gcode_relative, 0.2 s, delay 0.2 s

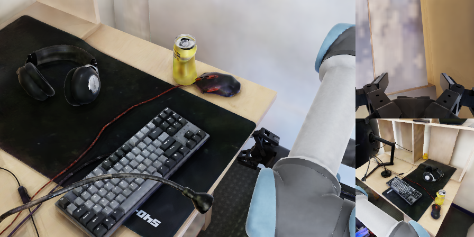R 379 -364 -121, 91 23 34, -33 -9 94, 85. Camera 88 448 852, 35 -60 -72, -86 -50 0

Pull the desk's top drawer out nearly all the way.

G91 G1 X7.9 Y0.3 Z9.3 A-0.2 B0.3 C0.0 S44.3
